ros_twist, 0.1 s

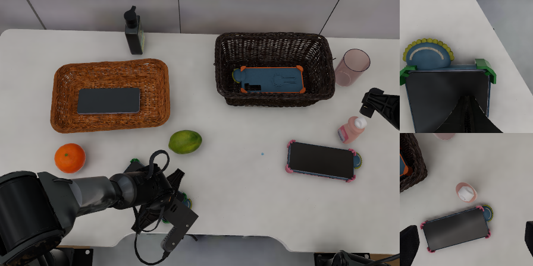R 297 -384 233, 31 -6 -95, -39 -92 -7, 99. L 141 85 34, 0 2 -100, -82 57 1, 0. Camera 3 1 907, 35 0 -94, 2 -100 1

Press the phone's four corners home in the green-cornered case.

right_twist: {linear: {x: 0.000, y: 0.000, z: 0.000}, angular: {x: 0.00, y: 0.00, z: 0.00}}
right_gripper: {position: 0.100}
left_twist: {linear: {x: 0.106, y: 0.079, z: 0.007}, angular: {x: 0.00, y: 0.00, z: 0.00}}
left_gripper: {position: 0.000}
